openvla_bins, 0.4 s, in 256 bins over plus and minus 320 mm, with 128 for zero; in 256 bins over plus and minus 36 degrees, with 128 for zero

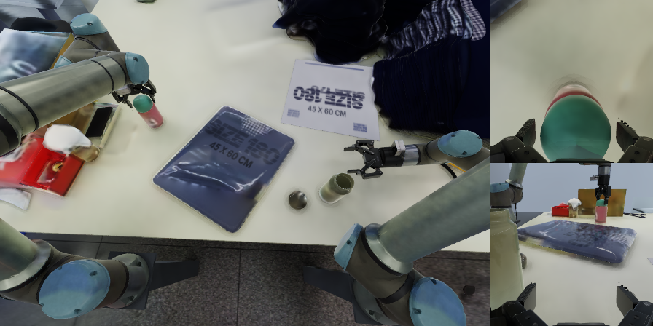R 381 -10 755, -96 8 28, 5 -90 42, 88. L -419 -244 822, 3 43 90, -95 29 -10, 88. Camera 751, -3 -43 -90

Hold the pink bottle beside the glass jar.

128 128 128 128 128 128 255 128 128 129 128 128 128 255
